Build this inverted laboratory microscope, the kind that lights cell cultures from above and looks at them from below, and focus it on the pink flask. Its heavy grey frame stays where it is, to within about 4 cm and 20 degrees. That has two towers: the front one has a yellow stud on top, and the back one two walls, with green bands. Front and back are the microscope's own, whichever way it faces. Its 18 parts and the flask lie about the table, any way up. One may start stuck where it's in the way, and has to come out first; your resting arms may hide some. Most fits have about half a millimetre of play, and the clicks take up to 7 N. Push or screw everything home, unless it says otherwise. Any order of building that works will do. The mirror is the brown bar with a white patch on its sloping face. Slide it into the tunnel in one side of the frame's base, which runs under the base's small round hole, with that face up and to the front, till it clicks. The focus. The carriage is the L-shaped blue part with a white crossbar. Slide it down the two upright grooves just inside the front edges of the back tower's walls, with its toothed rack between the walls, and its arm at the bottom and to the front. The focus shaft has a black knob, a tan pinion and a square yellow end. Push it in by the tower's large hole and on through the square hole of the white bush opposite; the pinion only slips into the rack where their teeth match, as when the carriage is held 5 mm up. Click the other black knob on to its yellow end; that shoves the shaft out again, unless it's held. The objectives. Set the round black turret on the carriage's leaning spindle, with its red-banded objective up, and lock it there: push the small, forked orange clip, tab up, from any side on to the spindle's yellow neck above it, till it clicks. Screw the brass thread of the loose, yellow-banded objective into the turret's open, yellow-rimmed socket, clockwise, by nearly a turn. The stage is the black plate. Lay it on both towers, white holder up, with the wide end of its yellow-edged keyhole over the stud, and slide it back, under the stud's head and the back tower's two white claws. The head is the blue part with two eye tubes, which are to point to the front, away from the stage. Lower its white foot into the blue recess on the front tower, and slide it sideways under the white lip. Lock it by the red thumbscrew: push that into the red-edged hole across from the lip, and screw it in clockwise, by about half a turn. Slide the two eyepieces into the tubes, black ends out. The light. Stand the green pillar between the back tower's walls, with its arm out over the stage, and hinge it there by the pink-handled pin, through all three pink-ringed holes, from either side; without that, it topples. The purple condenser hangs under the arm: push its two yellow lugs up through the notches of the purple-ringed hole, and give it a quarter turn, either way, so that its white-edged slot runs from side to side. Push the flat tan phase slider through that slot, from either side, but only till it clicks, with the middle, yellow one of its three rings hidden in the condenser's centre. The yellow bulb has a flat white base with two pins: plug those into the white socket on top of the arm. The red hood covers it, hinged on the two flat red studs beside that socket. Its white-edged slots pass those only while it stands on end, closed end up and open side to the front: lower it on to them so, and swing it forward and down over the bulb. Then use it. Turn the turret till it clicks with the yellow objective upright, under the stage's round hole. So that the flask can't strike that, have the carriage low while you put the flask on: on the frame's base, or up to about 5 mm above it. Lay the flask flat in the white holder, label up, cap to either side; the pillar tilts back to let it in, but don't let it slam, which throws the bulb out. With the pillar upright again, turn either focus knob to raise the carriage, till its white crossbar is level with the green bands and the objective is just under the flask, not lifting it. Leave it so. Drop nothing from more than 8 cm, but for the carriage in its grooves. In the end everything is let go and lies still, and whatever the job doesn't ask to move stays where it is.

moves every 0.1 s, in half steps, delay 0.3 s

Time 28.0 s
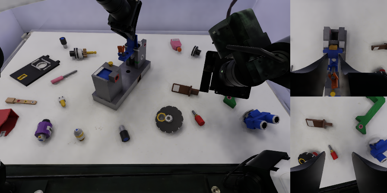C549 R556589332516571569598498480061 L493578383532573561590498456022

L499498497
L499500497
L500500500500500500490
L500500500
hold
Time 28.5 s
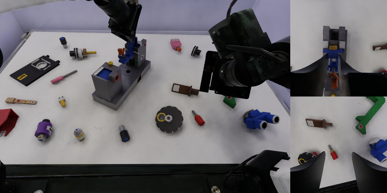C549 R556589332516571569598498480061 L493581383532573561590498456022

hold
L500498500500500500520
L500498500500500500520
L500498500500500500519
hold
L492488488
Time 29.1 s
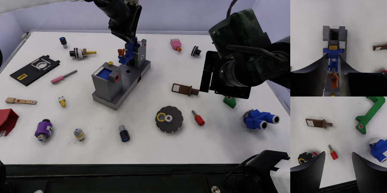C549 R556589332516571569598498480061 L493581384532572561590498456031

L488478477
L484470471
L481462463
L481464463
L483476469
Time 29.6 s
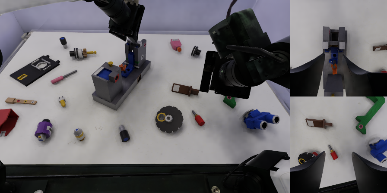C549 R556589332516571569598498480061 L493581384532572562590498456041

L486492472494500504500
L487506475493500506500
L487508475491500505500
L488506477494500504500
L490504478494500504500
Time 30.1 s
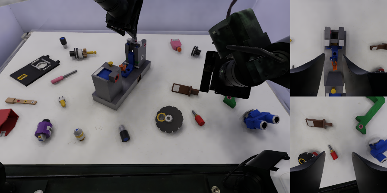C549 R556589332516571569598498480061 L492575382533570563590497456041

L494498484
L497492492
L502494496
L503496499
hold
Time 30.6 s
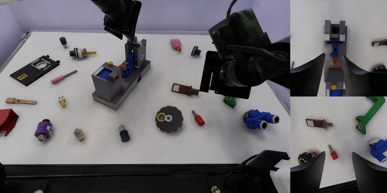C549 R556589332516571569598498480061 L491576380531573561590498456041

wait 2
L490494509501490494500
L475486518498480488500
L460478526497468481500
L444472535497458477500
L436472538497450472500
L436474538497448472500
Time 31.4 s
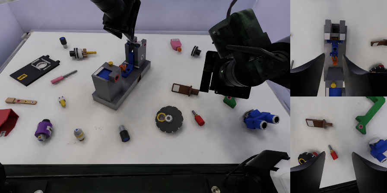C549 R556589332516571569598498480061 L490575379531573561591496458041

L439484535497446471500
L442494534495446472500
L441504536495446472500
L441506540497444471500
L442512538498444469500
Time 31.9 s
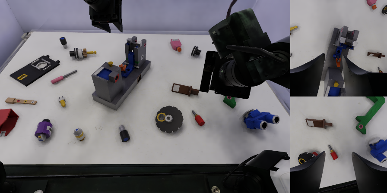C549 R556589332516571569598498480061 L479572385525571566597481484041

L442512538500444470500
L443508541503444468500
L445506542505444467500
L443510541507444468500
L444514539507442468500
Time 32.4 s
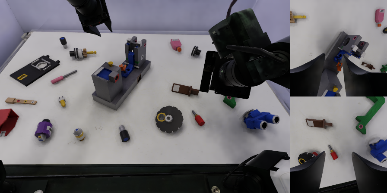C549 R556589332516571569598498480061 L468576389514573567592465518041

L442516538507442468500
L442518538507442468500
L438520537507444468500
L437522534508444471500
L437524534508442471500
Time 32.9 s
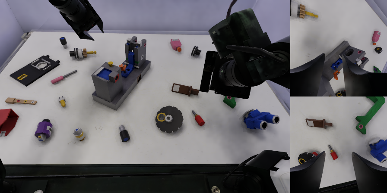C549 R556589332516571569598498480061 L459582392506573568575452545041

L436524531510442472500
L435524529511442470500
L432526527513442471500
L430526526513442471500
L428524526515442471500
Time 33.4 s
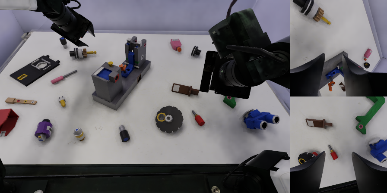C549 R556589332516571569598498480061 L449590394497574567549442565041

L428524526516442472500
L425524522516442472500
L427524523515446476500
L433520523516450479500
L447514523513460484500
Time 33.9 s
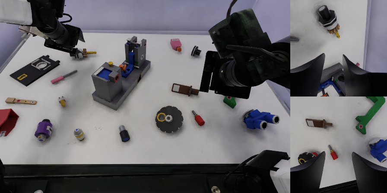C549 R556589332516571569598498480061 L438599395488574566517436575041

L454518521512466488500
L459520519508472491500
L458524517507474494500
L464526513503480497500
L467532512503482499500
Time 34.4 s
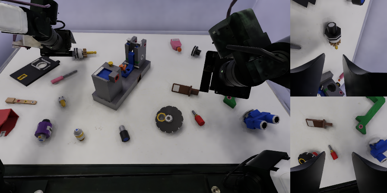C549 R556589332516571569598498480061 L430601396483572567494431572041

L469538511500484500500
L467542512500484500500
L468546513497486501500
L468548513497488501500
L474546510497490503500
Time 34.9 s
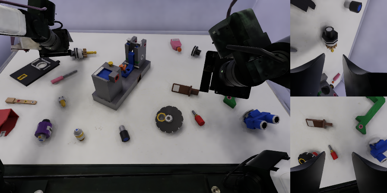C549 R556589332516571569598498480061 L428601398482570569487429569041

L477540508497490503500
L478536506497492503500
L479536504497492503500
L479536504497492503500
L480536502494492504500
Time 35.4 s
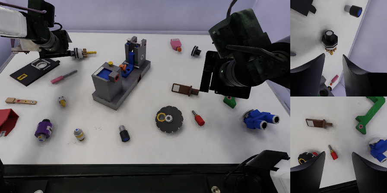C549 R556589332516571569598498480061 L427602399481570569485429569041

L481534503494492504500
L487522501497494503500
L493506501
L497492503
L499492502
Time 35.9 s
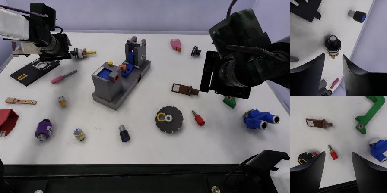C549 R556589332516571569598498480061 L424608399478572566484431570041

L502494501
L502494501
L502494501
L502494501
L502496501
L502494501
L502494501
L502496501
L502496501
L502496501
L502496501
L502496501
L502496501
L502496501
L500500504
L499504508
L497508512
L497512516
L496516520
L495522522
L494526524
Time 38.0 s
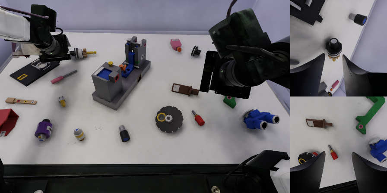C549 R556589332516571569598498480061 L424607399477571566483430569041

L495524526
L495518531502502501500
L497514532
L499510528
L500512526
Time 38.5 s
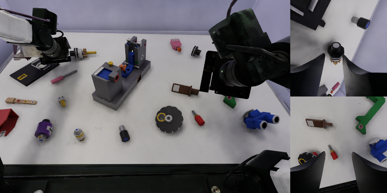C549 R556589332516571569598498480061 L422611400476572565483431570041

L499514528
L498516530
L497516527
L496516524
L499514523
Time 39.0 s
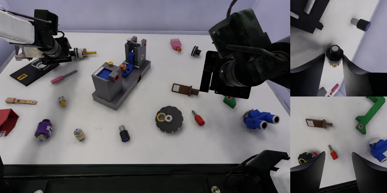C549 R556589332516571569598498480061 L422612402476571566482430569041

L499512523
L502510520
L503508519
L504506517
L504506517
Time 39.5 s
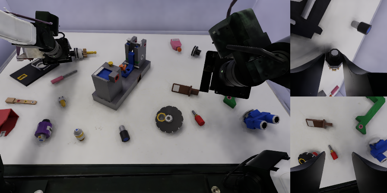C549 R556589332516571569598498480061 L421614404475571566482430569041

L502506516
L503506512
L501504507
hold
hold
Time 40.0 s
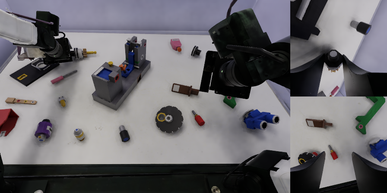C549 R556589332516571569598498480061 L421615406476571566483430569041

hold
hold
hold
L500502500502498501460
L500502500502498501460
L499502497500500500472
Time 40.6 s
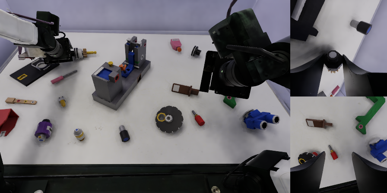C549 R556589332516571569598498480061 L422615406477571566484430569041

L499502497500500500476
L499502497500498500476
L499502497500498500476
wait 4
L499490497
L499478497
L506462502498504499490
L512448507498510499490
L526446516496522498490
L541446526497534497490
L552452531496544494490
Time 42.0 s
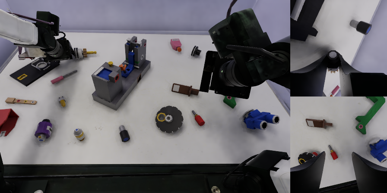C549 R556589332516571569598498480061 L422615406477571566484430570024

L556466531494550493490
L558486523492554492490
L559500515490558493490
L561500509491560492490
L562490512495562491490
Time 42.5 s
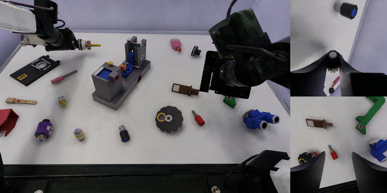C549 R556589332516571569598498480061 L428607413490571570495430571024

L562480512499562491490
L561476509502562490490
L558476501504556491490
L555478493504550491490
L561476480501536492490
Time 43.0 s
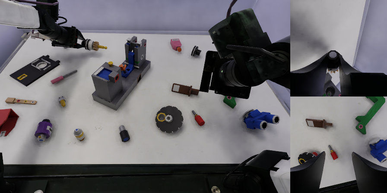C549 R556589332516571569598498480061 L437608417515573567516431571024

L570472474501526494490
L578468470501518494490
L588464464500514496490
L593462457500512496490
L586456457502508494490
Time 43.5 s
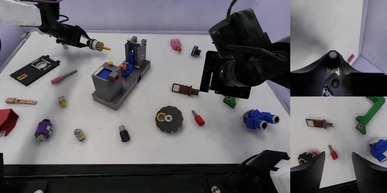C549 R556589332516571569598498480061 L443607417527572565526430567024

L572444465507504494490
L561436474509500495490
L551436483511500494490
L548442484511500494490
L545448480509500493490
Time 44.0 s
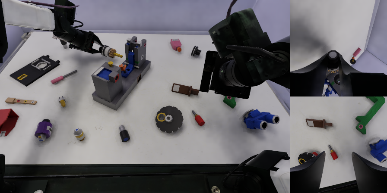C549 R556589332516571569598498480061 L457610410531574559530433568024

L545450480509500495490
L545450482509500495490
L541446485509502495490
L536446487509502493490
L537446485509504493490
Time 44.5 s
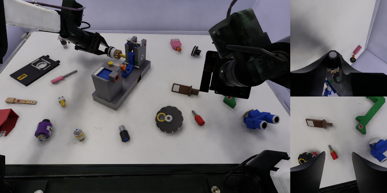C549 R556589332516571569598498480061 L464610406530574560529433568024

L542448483509504493490
L547448481508506492490
L552450481508508491490
L555452478507510490490
L553452477507510490490
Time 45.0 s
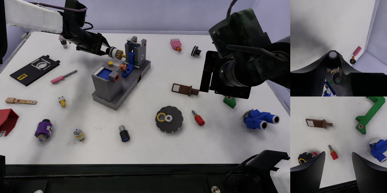C549 R556589332516571569598498480061 L464610406527574562529433568024

L553450477507512490490
L554450475505512489490
L553450477505514489490
L553452477505514489490
L553450477505514489490
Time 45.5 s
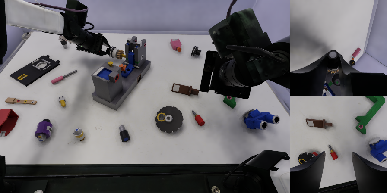C549 R556589332516571569598498480061 L465610407525574563528432568024

L552452476505514489490
L551456478504514486490
L551462478502514486490
L550470480502516486490
L547478481499514487490
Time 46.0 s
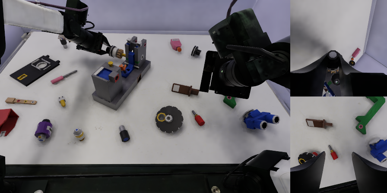C549 R556589332516571569598498480062 L465608406523573564528432568024

L524492491499508493490
L476502509
L464502517500492500490
L464502517502492501490
L467502516501492503490
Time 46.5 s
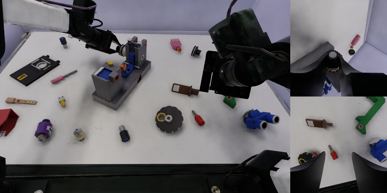C549 R556589332516571569598498480062 L477603401535571561531430564024

L469502517501492503490
L471500516503492503490
L473502517502490505490
L476500516503492503490
L478500515503492503490
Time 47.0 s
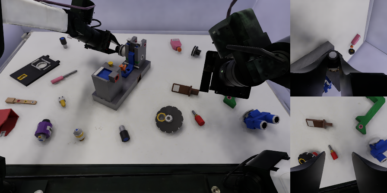C549 R556589332516571569598498480062 L476603401537571560530430564024

L481500514503492503490
L484500513503492503490
L486500512503494503490
L506500501
L541502485500510500490
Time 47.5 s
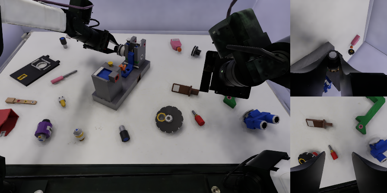C549 R556589332516571569598498480062 L473603402535571561529430565024

L553502479498514499490
L546502479498514499490
L527502488498510499490
L504502495
L494502499
